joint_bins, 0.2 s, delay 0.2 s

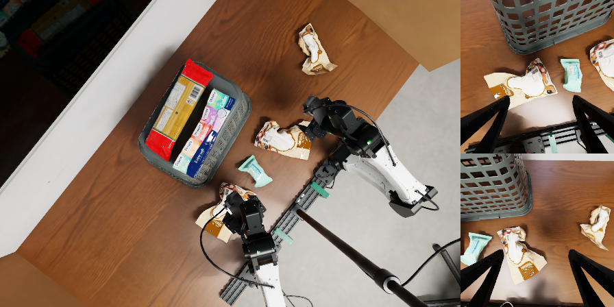R joints -9 44 50 -57 -6 -8, 220 -267 214, 63 1 -77, 1 -100 0, 90. L joints -40 63 57 -60 -9 -22, 211 114 183, 42 -12 -90, -25 -97 1, 89. Camera 324 25 1275, 2 -3 -100, -79 -61 0

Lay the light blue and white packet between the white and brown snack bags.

128 128 128 128 128 128 235 149 118 127 127 135 144 233
